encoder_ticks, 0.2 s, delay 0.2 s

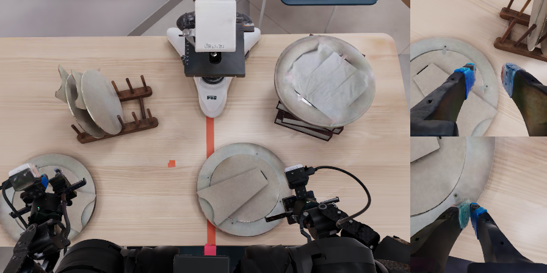R joints -7 59 -47 103 53 -24 -28, 181 -195 48, 37 10 -93, 26 -97 0, 0. L joints 50 -52 -13 108 -73 22 -2, 231 347 153, 78 24 -58, 40 -91 15, 27. Camera 7 3 998, 34 1 -94, -2 -100 -1
1969,2716,1514,3217,2654,1770,1733,0,2616,1459,1901,3279,1215,2296,2031,27

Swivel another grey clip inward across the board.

1964,2671,1508,3157,2643,1778,1756,0,2620,1461,1901,3272,1218,2285,2024,25
